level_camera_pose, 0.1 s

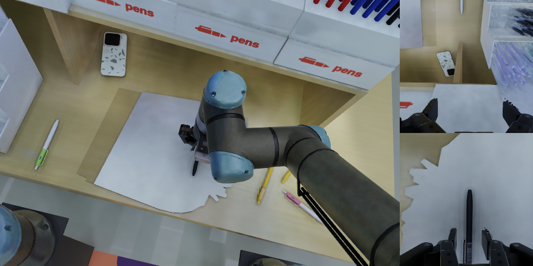R 125 814 298, 0 100 0, -98 0 22, 37. L -276 443 437, 10 88 47, -98 0 21, 87. Camera 866, 14 91 38, 99 -15 0
R531703324500600500402500522037 L431611359510588547402500521087

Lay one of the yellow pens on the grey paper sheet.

R533703325500600500403500523037 L431611359510588547402500521088
